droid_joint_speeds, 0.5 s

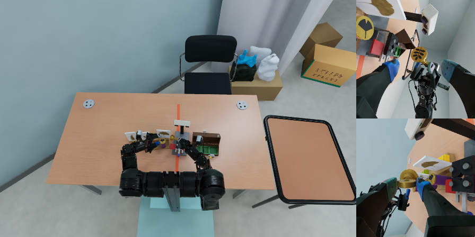R joints -8 3 -5 91 73 9 -33, 316 -30 195, 75 63 -20, 3 -34 -94, 28. L joints -6 -14 -12 75 -89 4 73, 321 98 193, 49 -83 -26, 23 -17 96, 63. Camera -179 -37 1311, 50 2 -87, 1 -100 -1

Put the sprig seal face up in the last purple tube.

[0.01, -0.01, -0.09, -0.15, 0.10, 0.20, 0.11, 1.00, 0.04, 0.22, -0.28, 0.00, 0.09, 0.17, 0.19, 0.31]
